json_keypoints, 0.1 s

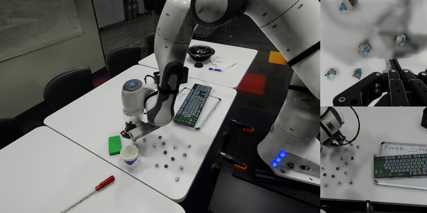R 584 103 25, 16 -7 -99, 43 91 0, 2. Camera 154 567 689, 41 -68 -60, -87 -50 -2
{"arm": {"points": [565.7, 111.5, 143.2, 579.6, 92.5, 25.0, 589.0, 112.7, 24.9]}}

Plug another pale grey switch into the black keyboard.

{"arm": {"points": [564.8, 110.9, 162.7, 579.2, 93.1, 44.4, 587.8, 111.4, 44.5]}}
